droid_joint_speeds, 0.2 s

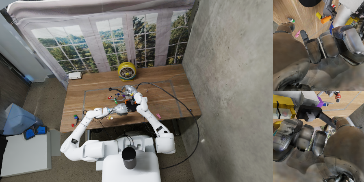R joints -38 -14 -33 -121 -43 -47 41, 576 70 242, 8 68 -73, -98 19 7, 11, tips -32 -156 234, -33 -175 235, -11 -149 138, 8 -150 135, 27 -154 126. L joints 53 54 17 -119 58 -45 -1, 392 15 162, 27 -34 -90, 42 -80 43, 18, tips -51 153 231, -49 178 231, -27 152 133, -6 155 129, 17 164 122. Camera -182 -35 1406, 55 -3 -84, -7 -100 -1

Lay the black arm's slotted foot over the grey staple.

[-0.02, 0.03, 0.07, 0.03, 0.08, 0.04, -0.02, 1.00, 0.000, 0.000, 0.000, 0.000, 0.000, 0.000, 0.000, 0.000, 0.000, 0.000, 0.000, 0.000, 0.000, 0.000, 0.000, 0.00, 0.00, 0.00, 0.00, 0.00, 0.00, 0.00, 0.79, 0.000, 0.000, 0.000, 0.000, 0.000, 0.000, 0.000, 0.000, 0.000, 0.000, 0.000, 0.000, 0.000, 0.000, 0.000]
